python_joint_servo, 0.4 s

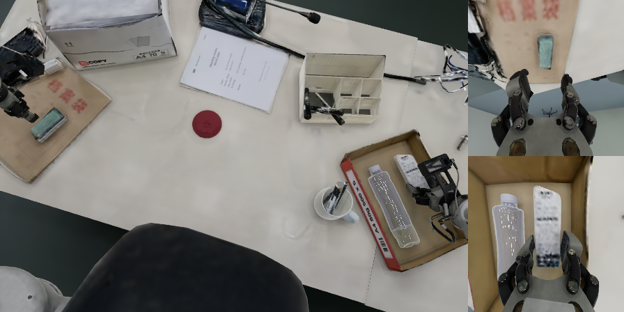R joints 25 -37 -80 -65 3 -33 -9, 480 -467 57, 46 35 -82, 61 -79 0, 52. L joints 7 -8 1 -72 6 -34 -71, 347 601 148, 0 0 -100, -39 -92 0, 60. Camera 191 -23 1012, 22 7 -97, 29 -96 0
right.servo_j([0.438, -0.647, -1.391, -1.142, 0.052, -0.571, -0.151])
right.gripper.move(0.052)
left.servo_j([0.130, -0.146, 0.013, -1.249, 0.097, -0.588, -1.239])
left.gripper.move(0.060)

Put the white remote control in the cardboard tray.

right.servo_j([0.299, -0.683, -1.351, -1.057, 0.066, -0.569, -0.207])
right.gripper.move(0.016)
